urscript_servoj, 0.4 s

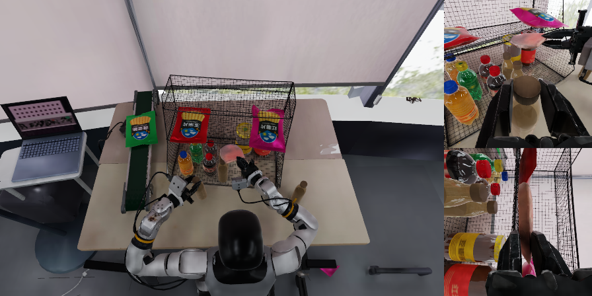R joints -48 -46 34 -26 -35 26 32, 380 -27 233, 85 51 -12, 11 5 99, 10. L joints -10 70 32 -36 -90 50 -9, 287 134 256, 74 -65 -18, -66 -75 1, 26. Camera -156 47 1129, 55 -1 -83, -4 -100 -1
servoj([-0.8401, -0.7985, 0.5928, -0.4598, -0.6127, 0.4526, 0.5594]) # right
rq_move(224) # right
servoj([-0.1711, 1.2178, 0.5651, -0.6241, -1.5666, 0.8788, -0.1633]) # left
rq_move(174) # left

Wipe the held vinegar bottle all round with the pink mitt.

servoj([-0.8542, -0.7977, 0.5898, -0.4594, -0.6328, 0.4679, 0.5617]) # right
rq_move(255) # right
servoj([-0.1693, 1.2178, 0.5665, -0.6234, -1.5666, 0.8772, -0.1647]) # left
rq_move(255) # left
